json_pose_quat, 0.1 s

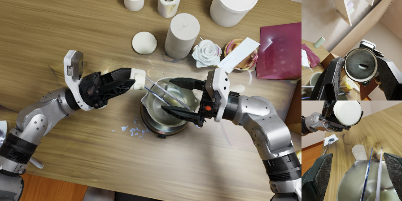R 305 -10 183, 7 98 -16, 94 -12 -32, 64. L 315 79 223, 44 -83 33, -71 -10 70, 42. Camera 155 35 705, 24 -1 -97, 19 -98 6
{"right": {"position": [0.305, -0.010, 0.183], "rotation": [0.512, -0.635, -0.420, -0.397], "gripper": 0.064}, "left": {"position": [0.315, 0.079, 0.223], "rotation": [0.668, 0.573, -0.070, 0.469], "gripper": 0.042}}

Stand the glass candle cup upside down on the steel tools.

{"right": {"position": [0.306, -0.008, 0.190], "rotation": [0.537, -0.615, -0.409, -0.408], "gripper": 0.063}, "left": {"position": [0.310, 0.069, 0.220], "rotation": [0.691, 0.558, -0.052, 0.457], "gripper": 0.000}}
